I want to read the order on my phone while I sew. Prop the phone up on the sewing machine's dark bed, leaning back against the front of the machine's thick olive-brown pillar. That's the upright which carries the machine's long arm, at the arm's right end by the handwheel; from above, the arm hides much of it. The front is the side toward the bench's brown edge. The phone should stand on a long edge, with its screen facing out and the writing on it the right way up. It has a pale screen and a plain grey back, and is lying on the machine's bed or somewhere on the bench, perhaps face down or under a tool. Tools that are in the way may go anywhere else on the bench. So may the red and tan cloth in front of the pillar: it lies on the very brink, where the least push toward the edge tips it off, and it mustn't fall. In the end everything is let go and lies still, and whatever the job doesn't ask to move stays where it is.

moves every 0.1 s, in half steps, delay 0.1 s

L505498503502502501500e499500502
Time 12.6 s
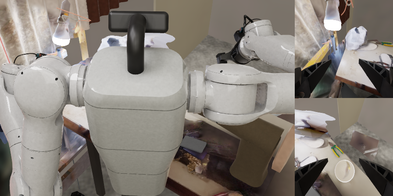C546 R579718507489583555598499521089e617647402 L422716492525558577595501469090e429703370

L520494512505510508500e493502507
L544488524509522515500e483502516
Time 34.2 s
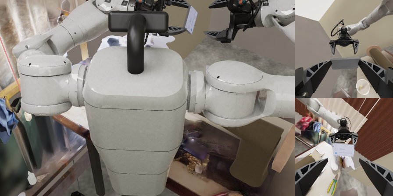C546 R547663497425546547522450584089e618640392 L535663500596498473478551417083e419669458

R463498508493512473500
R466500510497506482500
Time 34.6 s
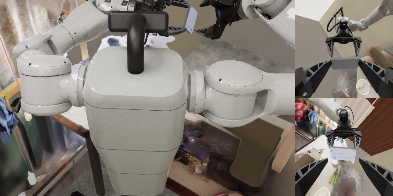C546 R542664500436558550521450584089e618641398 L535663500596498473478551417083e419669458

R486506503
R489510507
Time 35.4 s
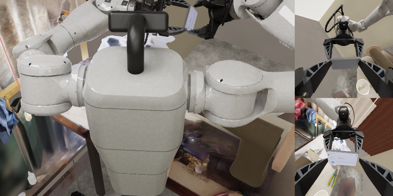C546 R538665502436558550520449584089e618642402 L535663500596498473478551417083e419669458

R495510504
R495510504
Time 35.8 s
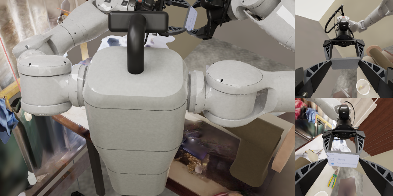C546 R537666502436558550520449584089e617642403 L535663500596498473478551417083e419669458

R498508503
R500506500
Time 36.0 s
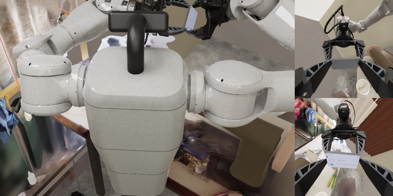C546 R536667503436558550520449584089e617642403 L535663500596498473478551417083e419669458

R500506500
R500506500
R500504500
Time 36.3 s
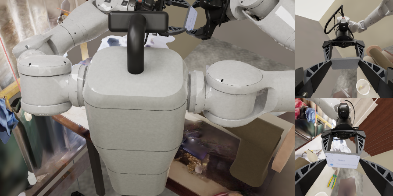C546 R536667503436558550520449584089e617642403 L535663500596498473478551417083e419669458

hold
hold
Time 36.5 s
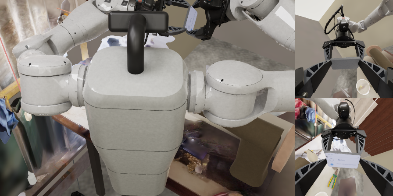C546 R536667503436558550520449584089e617642403 L535663500596498473478551417083e419669458

R500502500498500499478
R500502500498500499478
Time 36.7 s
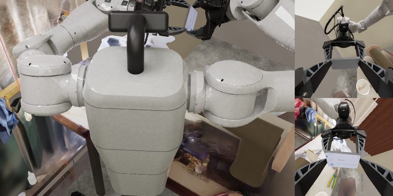C546 R536668503436558550520450584083e617642404 L535663500596498473478551417083e419669458

R500500500500500500486
R500500500500500500485
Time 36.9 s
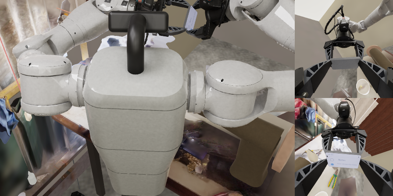C546 R536668503436558550520450584083e617642404 L535663500596498473478551417083e419669458

R500500500500500500485
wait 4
L501500498500500500514
L501500498500500500508
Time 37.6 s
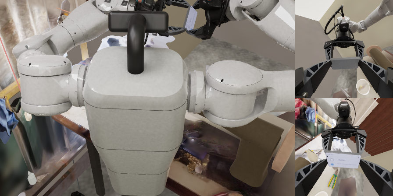C546 R536668503436558550520450584083e617642404 L535663500596498473478551417083e419669458

L501500498500500500506
hold
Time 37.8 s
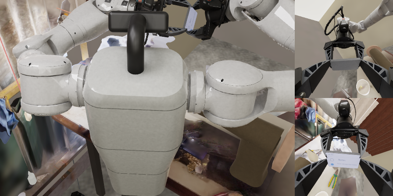C546 R536668503436558550520450584083e617642404 L535663500596498473478551417088e419669458

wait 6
R517490484
R530480469
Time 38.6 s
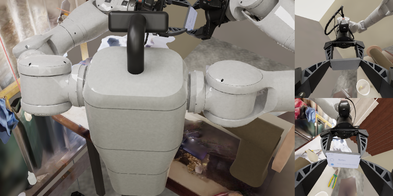C546 R537667502436558550520450584083e617642402 L535663500596498473478551417088e419669458

R540492454499500506490
R538508446497500512490
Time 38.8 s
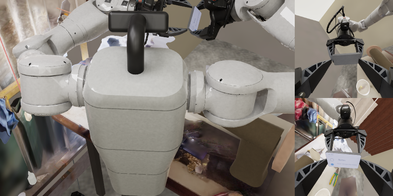C546 R540665497434557549520450584083e618640396 L535663500596498473478551417089e419669458

R538522448495502511490
R532528447495504511490
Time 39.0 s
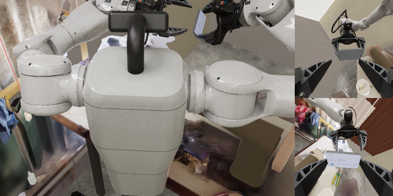C546 R544667492432554549522452585083e618639388 L535663500596498473478551417089e419669458

R531532442495504516490
R531536437495504516490
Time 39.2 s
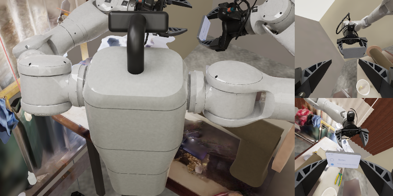C546 R547669486429551549526454585083e617636379 L535663500596498473478551417089e419669458

R523526462495504509490
R519526460494504510490
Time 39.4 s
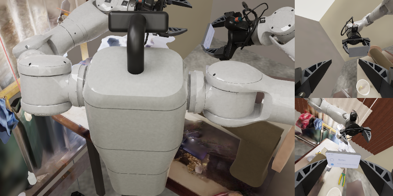C546 R550672482428549549529456585083e615634373 L535663500596498473478551417089e419669458

R521528447495504516490
R529538438495508516490
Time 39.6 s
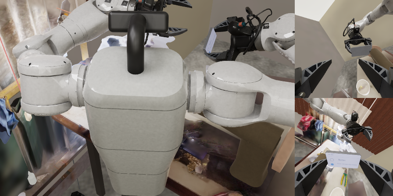C546 R551674477426545549531459585083e613632368 L535663500596498473478551417089e419669458

R518524459496506510490
R516524458495508511490
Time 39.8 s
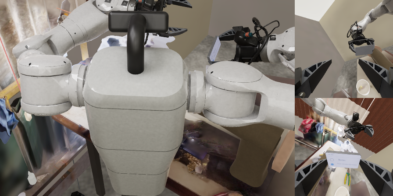C546 R553677472425543551535461585083e611631362 L535663500596498473478551417089e419669458

R516526447498508515490
R525536436494510517490
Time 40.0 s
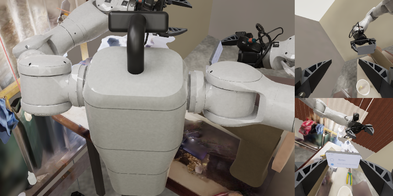C546 R555679467424539552539462584083e608629358 L535663500596498473478551417089e419669458

R516524458495508511490
R514524457496510510490
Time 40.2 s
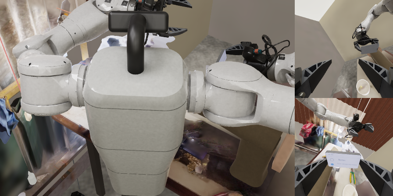C546 R557682462424537554543466584083e606627354 L535663500596498473478551417089e419669458

R513526445499512513490
R519534434495516516490
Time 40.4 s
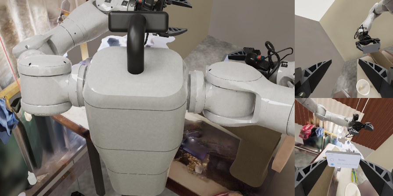C546 R558684457425533557547467582083e603625350 L535663500596498473478551417089e419669458

R512522458496510510490
R507522458496512510490
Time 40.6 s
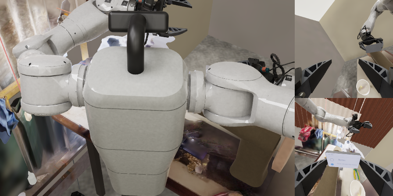C546 R560687452426531559552470580083e599623347 L535663500596498473478551417089e419669458

R508524444497518512490
R513532433496522514490
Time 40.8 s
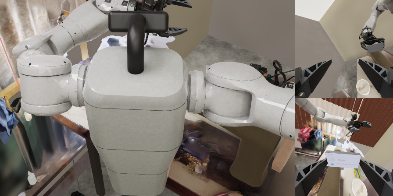C546 R560689447428528563557472577083e596622343 L535663500596498473478551417089e419669458

R507520458496514510490
R507522458495516509490
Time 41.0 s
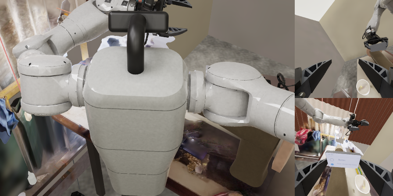C546 R561691442431526567562475574083e592620340 L535663500596498473478551417089e419669458

R508526444496522510490
R507530439495524509490e434508450
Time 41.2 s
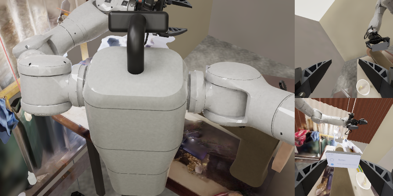C546 R562694436435525572568477570083e588620337 L535663500596498473478551417089e419669458

R506532440492528509490e423512446
R507532443495532509490
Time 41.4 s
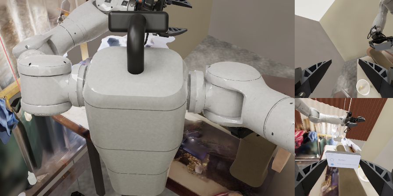C546 R563697430441526576574481564083e581620332 L535663500596498473478551417089e419669458

R503524457496524507490
R504528458491526506490
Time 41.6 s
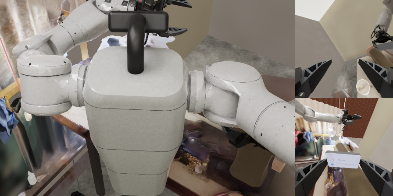C546 R563700425447526581580484557083e574620329 L535663500596498473478551417089e419669458

R505536449490532505490e410510466
R507544446489536507490e395518464
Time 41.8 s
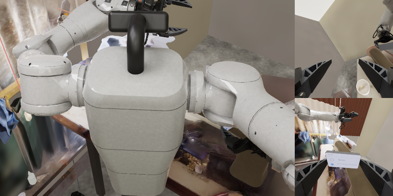C546 R563704420455528585586488549083e566621326 L535663500596498473478551417089e419669458

R508546456489538507490
R508550460488538504490
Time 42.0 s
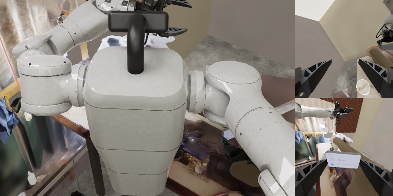C546 R564709415466531589592491538083e557622323 L535663500596498473478551417089e419669458

R507552465488538504490
R509554470490538505490
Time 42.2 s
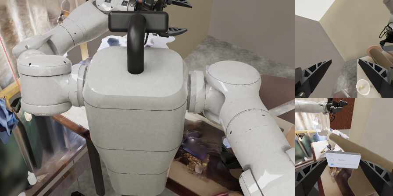C546 R566714411478535591596493526083e550624322 L535663500596498473478551417089e419669458

R508554475490538505490
R511556478490536505490
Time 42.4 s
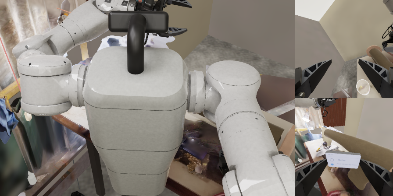C546 R567720409490539592599496513083e543626322 L535663500596498473478551417089e419669458

R512558484491536504490e433536502
R513560489491538504490e440540503
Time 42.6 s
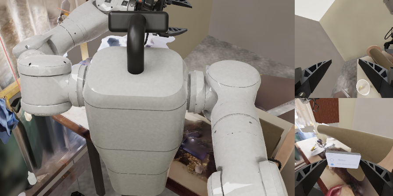C546 R568726407501543591600497501083e537629322 L535663500596498473478551417089e419669458

R514560492491538504490
R514560497492536502490
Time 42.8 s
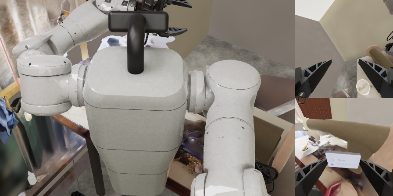C546 R570732406513546588599497487083e531634322 L535663500596498473478551417089e419669458

R513560501492538502490
R515560507493538503490e493544500
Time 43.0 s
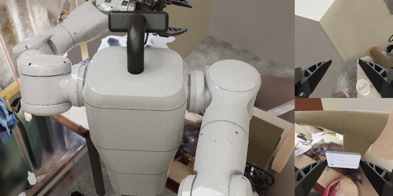C546 R572739405524549583596497474083e527638323 L535663500596498473478551417089e419669458

R516562512493536503490e511548497
R510562518492526502490
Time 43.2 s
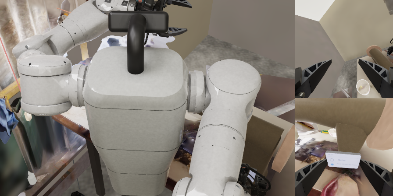C546 R575745405536552578592496461083e526643323 L535663500596498473478551417089e419669458

R511550521494522499490
R511540516496518500490e519544500
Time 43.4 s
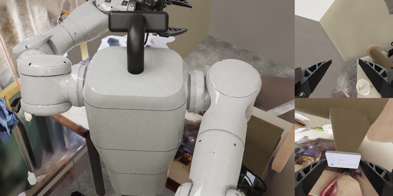C546 R577750407542554573588494454083e526648324 L535663500596498473478551417089e419669458

R508532514497514501490e535532496
R501526514
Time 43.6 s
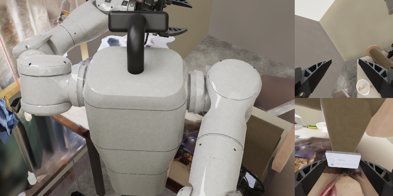C546 R578754408547555569585493448083e528652324 L535663500596498473478551417089e419669458

R499522513500502500490
R502520508
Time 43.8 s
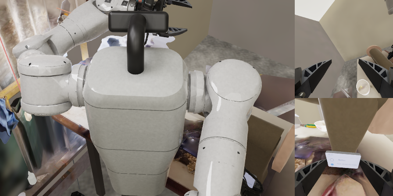C546 R578756409547555569585492448083e529654324 L535663500596498473478551417089e419669458

R500514507e527514498
R502512504e531510495
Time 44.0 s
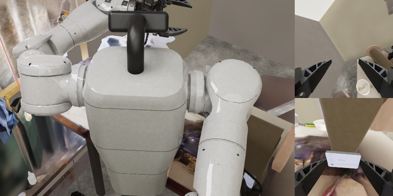C546 R579758409548555568584492447083e531656324 L535663500596498473478551417089e419669458

R498512508499500502490
R500510507
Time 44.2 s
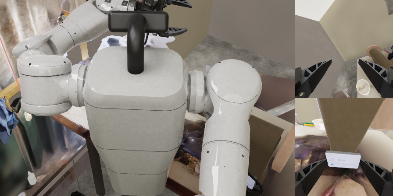C546 R579759410548556568585492447083e533657324 L535663500596498473478551417089e419669458

R500510507
R500510504
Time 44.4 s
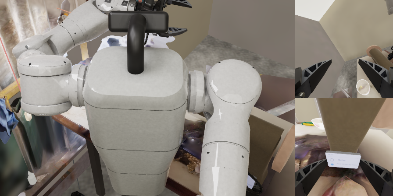C546 R579760410548556568584492447083e533658324 L535663500596498473478551417089e419669458

R498504503
R499500502e511502497
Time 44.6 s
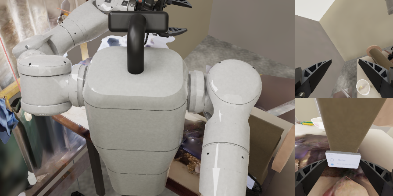C546 R579760411548556568584492447083e534659324 L535663500596498473478551417089e419669458

Re511500497
R496500502
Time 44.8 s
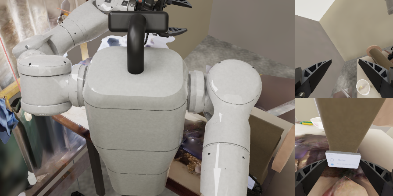C546 R580760411548556568584492447083e534659324 L535663500596498473478551417089e419669458

R496500502
hold
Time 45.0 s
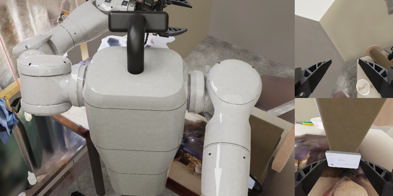C546 R580760411548556568584492447083e534659324 L535663500596498473478551417089e419669458

hold
hold
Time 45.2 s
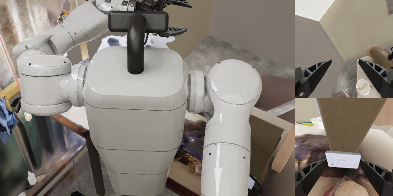C546 R579760411548556568584492447083e535659324 L535663500596498473478551417089e419669458

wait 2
R502504501
R502508504
R502510504
R503510502
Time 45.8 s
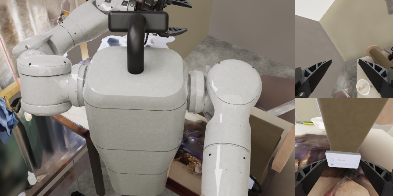C546 R579761412548556568585493447083e535660324 L535663500596498473478551417089e419669458

R506512501499500497490
R505510503
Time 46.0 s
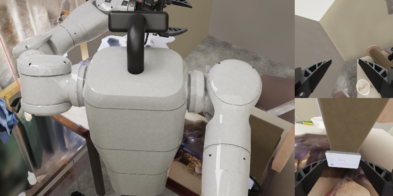C546 R579762412548556568584492447083e535661324 L535663500596498473478551417089e419669458

R505510503
R505510503
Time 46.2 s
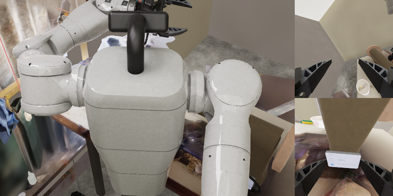C546 R580763412548555568585492447083e535662325 L535663500596498473478551417089e419669458

R505510503
R504506505
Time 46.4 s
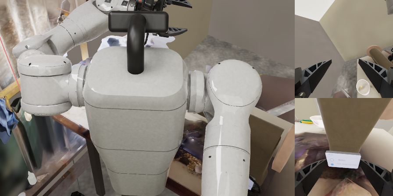C546 R580764412548555568585492447083e535663325 L535663500596498473478551417089e419669458

R506502506
R507500507
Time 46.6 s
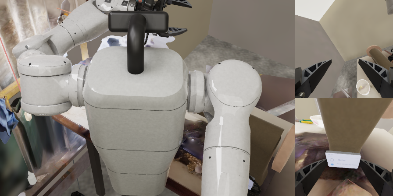C546 R580765413548555568585492447083e535663325 L535663500596498473478551417089e419669458

R509500508
R509500508
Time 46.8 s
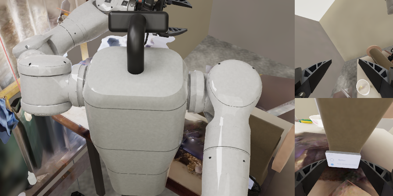C546 R581765413548555568585492447083e536664325 L535663500596498473478551417089e419669458

R509500508
R500500500
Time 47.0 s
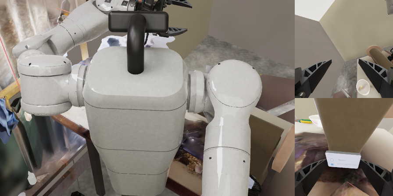C546 R581765414548556568585492447083e536664325 L535663500596498473478551417089e419669458

R500500500
hold
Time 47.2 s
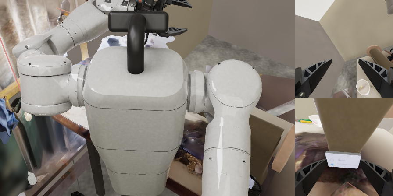C546 R581765414548555568585492447083e536664325 L535663500596498473478551417089e419669458

hold
hold
